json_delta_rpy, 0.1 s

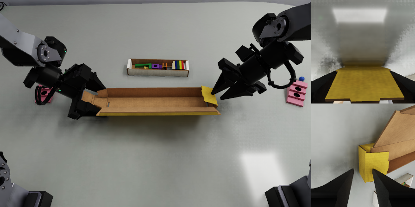R 281 -177 46, 1 56 -83, 2 83 56, 34. L 280 149 12, 1 -71 -71, 100 0 1, 70. Camera -88 8 471, 62 -1 -78, -2 -100 0

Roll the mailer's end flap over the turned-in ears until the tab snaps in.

{"right": {"position": {"x": -0.4, "y": 5.7, "z": 2.0}, "rotation": {"roll": -2.7, "pitch": 0.1, "yaw": 0.1}}, "left": {"grip": 0.75}}
